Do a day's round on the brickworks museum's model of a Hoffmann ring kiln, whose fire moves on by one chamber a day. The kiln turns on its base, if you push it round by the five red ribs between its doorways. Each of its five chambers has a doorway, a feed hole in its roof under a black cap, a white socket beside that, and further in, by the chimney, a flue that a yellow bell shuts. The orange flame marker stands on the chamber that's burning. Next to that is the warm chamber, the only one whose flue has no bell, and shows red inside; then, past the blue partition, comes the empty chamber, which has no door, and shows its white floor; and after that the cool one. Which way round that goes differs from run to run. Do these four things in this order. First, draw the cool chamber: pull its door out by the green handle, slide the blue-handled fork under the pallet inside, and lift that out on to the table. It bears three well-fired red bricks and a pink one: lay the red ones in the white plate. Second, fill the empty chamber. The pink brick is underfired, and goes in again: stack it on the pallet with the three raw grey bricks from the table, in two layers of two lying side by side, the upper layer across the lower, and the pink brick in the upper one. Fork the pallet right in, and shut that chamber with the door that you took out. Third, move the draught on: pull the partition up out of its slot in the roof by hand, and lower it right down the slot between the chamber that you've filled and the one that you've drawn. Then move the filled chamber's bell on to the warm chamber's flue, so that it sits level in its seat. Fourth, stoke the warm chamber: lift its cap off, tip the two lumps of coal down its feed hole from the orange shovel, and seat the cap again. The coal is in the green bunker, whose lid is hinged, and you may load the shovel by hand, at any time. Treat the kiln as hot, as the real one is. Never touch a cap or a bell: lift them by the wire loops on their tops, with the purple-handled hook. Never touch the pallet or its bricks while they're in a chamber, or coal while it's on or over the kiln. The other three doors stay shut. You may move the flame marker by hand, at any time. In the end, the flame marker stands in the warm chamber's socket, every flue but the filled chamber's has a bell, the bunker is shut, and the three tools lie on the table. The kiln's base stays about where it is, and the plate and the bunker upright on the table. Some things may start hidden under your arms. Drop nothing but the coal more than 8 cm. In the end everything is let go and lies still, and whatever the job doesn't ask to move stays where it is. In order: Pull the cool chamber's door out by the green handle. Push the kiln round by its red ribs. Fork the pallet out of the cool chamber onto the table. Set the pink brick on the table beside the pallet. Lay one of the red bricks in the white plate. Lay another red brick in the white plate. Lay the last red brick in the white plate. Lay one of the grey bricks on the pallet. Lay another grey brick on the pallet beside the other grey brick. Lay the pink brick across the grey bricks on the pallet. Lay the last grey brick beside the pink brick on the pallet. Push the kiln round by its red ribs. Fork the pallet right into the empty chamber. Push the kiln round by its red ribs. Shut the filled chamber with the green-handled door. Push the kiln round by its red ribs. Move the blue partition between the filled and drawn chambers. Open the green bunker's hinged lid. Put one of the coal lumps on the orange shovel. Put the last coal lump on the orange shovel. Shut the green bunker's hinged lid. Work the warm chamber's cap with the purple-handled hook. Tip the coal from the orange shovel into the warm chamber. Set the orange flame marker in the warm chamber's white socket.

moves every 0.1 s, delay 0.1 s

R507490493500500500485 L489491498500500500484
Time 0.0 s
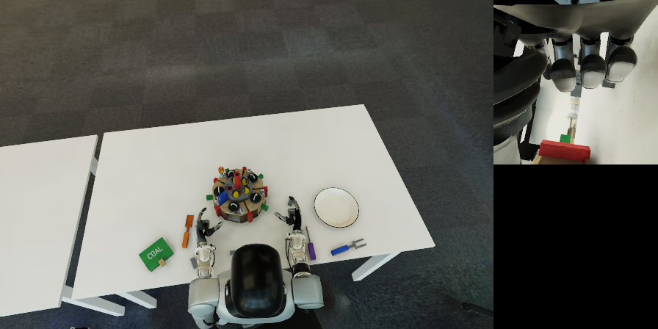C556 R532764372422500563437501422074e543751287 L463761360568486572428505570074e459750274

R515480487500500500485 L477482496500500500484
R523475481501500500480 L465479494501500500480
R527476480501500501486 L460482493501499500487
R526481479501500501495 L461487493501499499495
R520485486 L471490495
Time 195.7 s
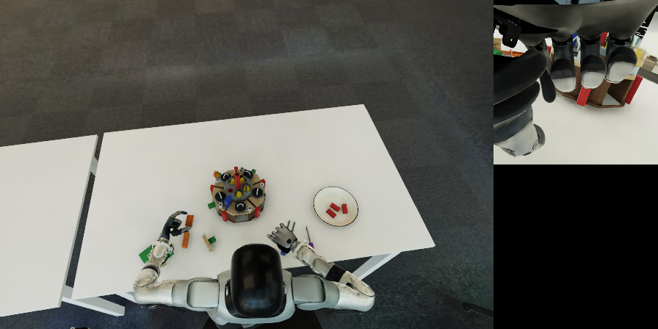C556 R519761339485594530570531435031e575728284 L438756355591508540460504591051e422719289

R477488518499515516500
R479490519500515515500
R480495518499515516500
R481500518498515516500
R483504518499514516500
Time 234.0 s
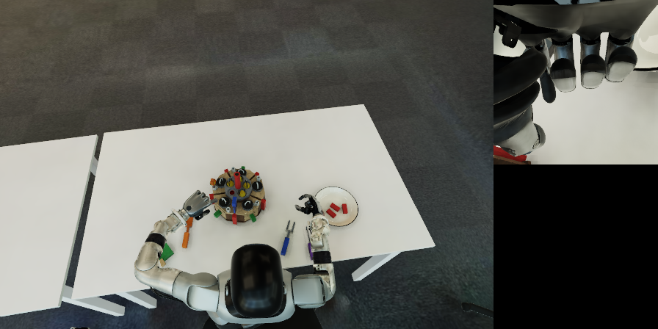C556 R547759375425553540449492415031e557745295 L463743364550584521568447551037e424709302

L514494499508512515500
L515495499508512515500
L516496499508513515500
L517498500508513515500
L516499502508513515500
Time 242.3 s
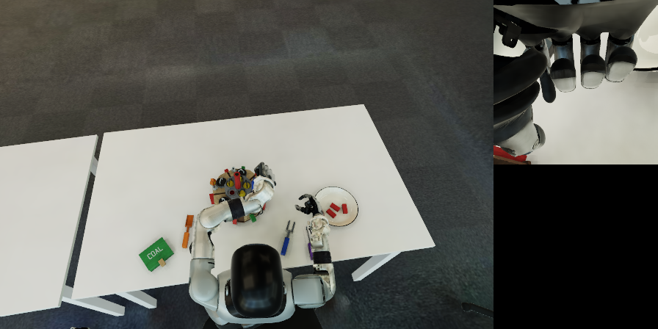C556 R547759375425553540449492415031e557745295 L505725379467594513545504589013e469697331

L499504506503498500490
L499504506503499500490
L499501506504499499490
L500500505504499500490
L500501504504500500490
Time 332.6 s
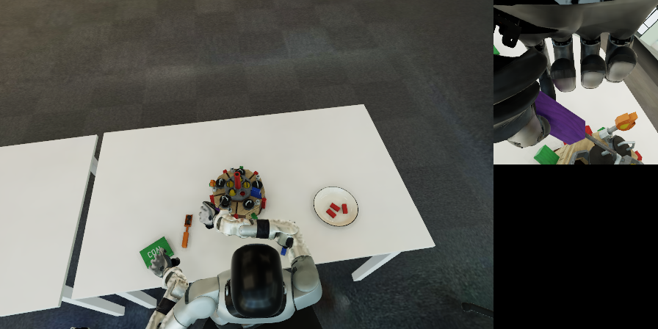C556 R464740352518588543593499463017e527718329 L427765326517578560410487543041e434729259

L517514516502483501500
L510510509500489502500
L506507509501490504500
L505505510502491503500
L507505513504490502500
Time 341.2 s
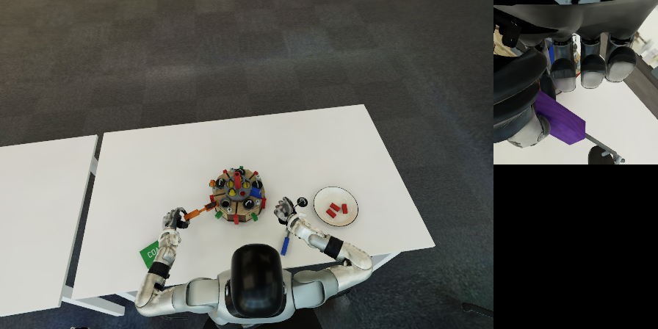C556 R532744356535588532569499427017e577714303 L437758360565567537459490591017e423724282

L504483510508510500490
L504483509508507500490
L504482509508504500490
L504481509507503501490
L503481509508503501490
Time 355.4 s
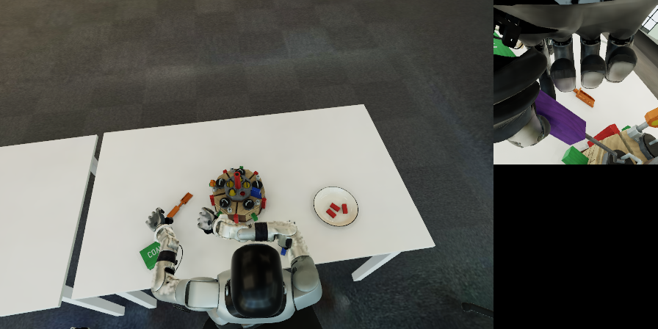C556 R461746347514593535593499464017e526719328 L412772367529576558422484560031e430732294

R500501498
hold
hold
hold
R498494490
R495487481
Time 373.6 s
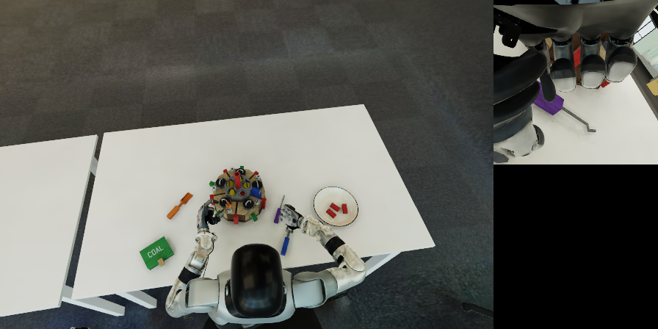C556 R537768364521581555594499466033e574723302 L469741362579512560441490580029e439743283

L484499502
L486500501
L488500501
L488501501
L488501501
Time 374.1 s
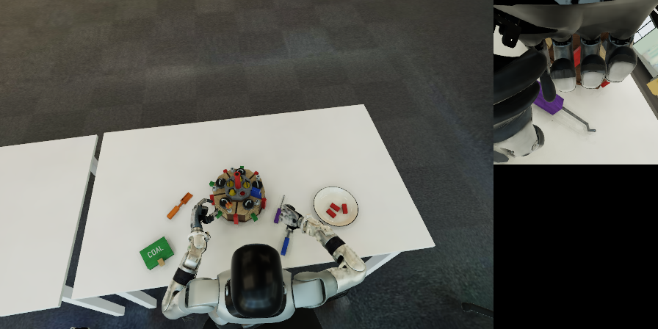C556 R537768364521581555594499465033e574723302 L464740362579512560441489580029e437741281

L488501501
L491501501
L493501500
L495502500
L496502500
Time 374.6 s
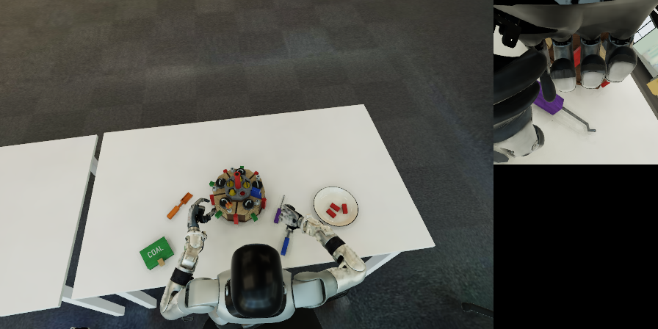C556 R537768364521581555594499465033e574723302 L462740363579512560441489580029e436741281

L497502500
L497502500
L497501500
L498501500
hold
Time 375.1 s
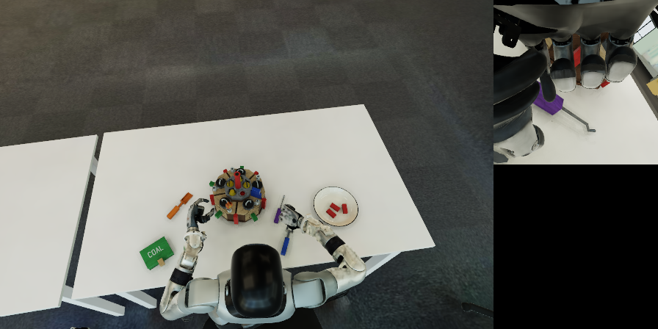C556 R537768364521581555594499465033e574723302 L461740363579512561440490579029e436741281

hold
hold
hold
hold
hold
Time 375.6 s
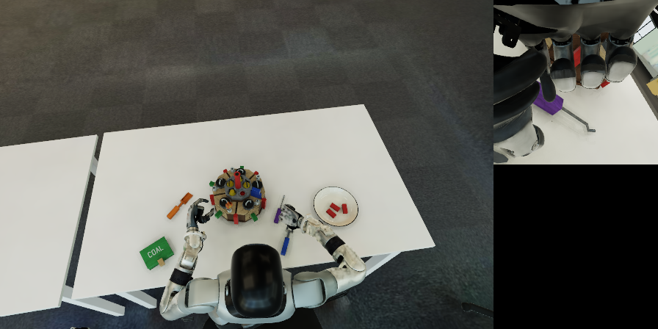C556 R537768364521581555594499465033e574723302 L461740363578512561440490579029e436740281

hold
hold
hold
hold
hold
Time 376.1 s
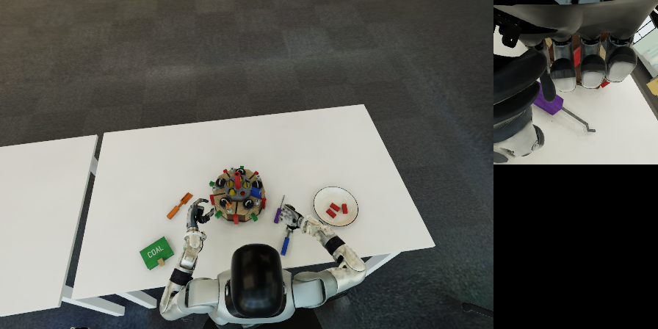C556 R537768364521581555594499465033e574723302 L461740363578512561440490579029e436740281

hold
hold
hold
hold
hold
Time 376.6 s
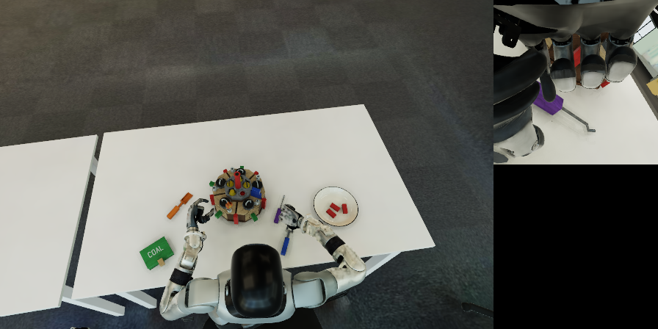C556 R537768364521581555594499465033e574723302 L461740363578512561440490579029e436740281

done
